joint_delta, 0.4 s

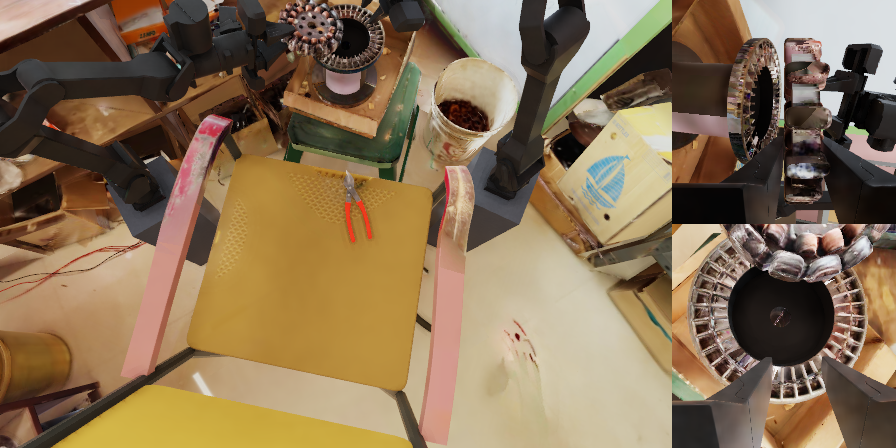R joints -24 110 108 -72 -22 -74, 295 -100 264, -2 44 -90, 92 37 16, 32. L joints 10 77 35 30 14 -88, 233 58 274, 43 -88 -20, 10 -18 98, 18. Camera -294 -11 903, 25 -1 -97, -3 -100 0

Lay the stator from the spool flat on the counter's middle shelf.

L600273517103535569482
